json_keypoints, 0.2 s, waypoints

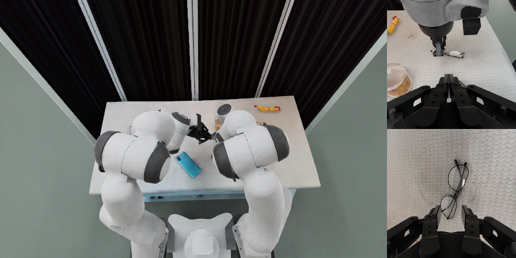R 459 -255 72, -2 -39 -92, 0 92 -39, 34. L 441 -74 156, -3 -77 -63, -100 4 0, 1. Camera -134 13 1240, 50 0 -87, -3 -100 -2
{"right": {"points": [461.4, -208.3, 183.0, 459.4, -279.8, 82.9, 459.4, -230.2, 62.0]}, "left": {"points": [444.6, 18.7, 231.9, 430.2, -73.9, 156.1, 451.4, -74.7, 156.1]}}

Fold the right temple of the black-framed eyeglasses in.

{"right": {"points": [460.1, -198.1, 235.8, 457.5, -269.4, 135.6, 457.5, -219.8, 114.8]}, "left": {"points": [444.6, 18.7, 231.9, 430.8, -73.9, 156.1, 450.8, -74.7, 156.1]}}
